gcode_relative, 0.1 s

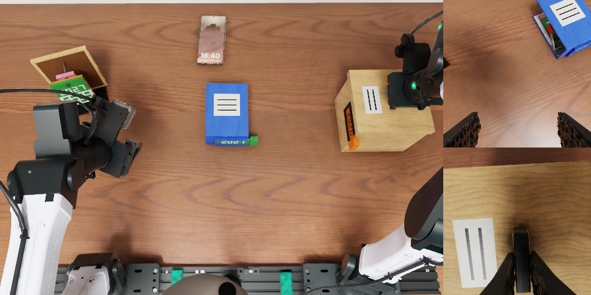R 379 -358 161, 30 0 -95, 1 -100 0, 12. L 262 213 197, 54 -30 -79, -44 -89 4, 60. Camera 3 20 883, 34 0 -94, 0 -100 0

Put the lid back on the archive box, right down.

T1 G91 G1 X0.3 Y-0.3 Z0.1 A0.0 B0.0 C0.0 S0.0
T2 G91 G1 X0.0 Y0.0 Z0.0 A0.0 B0.0 C0.0 S59.8
